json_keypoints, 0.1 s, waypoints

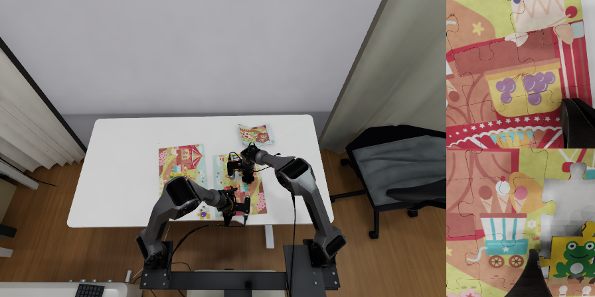R 350 -54 25, 2 2 -100, 100 5 2, 58. L 179 18 15, 10 -17 -98, -98 12 -13, 0. Camera -142 33 1144, 50 2 -87, -1 -100 -2
{"right": {"points": [348.1, -55.4, 145.4, 311.3, -55.6, 24.6, 389.4, -51.4, 26.2]}, "left": {"points": [166.6, 37.8, 133.0, 169.3, 18.9, 14.1, 189.0, 16.4, 16.6]}}

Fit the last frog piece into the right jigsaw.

{"right": {"points": [344.0, -56.6, 134.8, 306.9, -57.5, 14.6, 382.6, -54.3, 15.1]}, "left": {"points": [163.7, 41.9, 121.5, 165.1, 25.1, 2.2, 184.8, 22.6, 4.5]}}
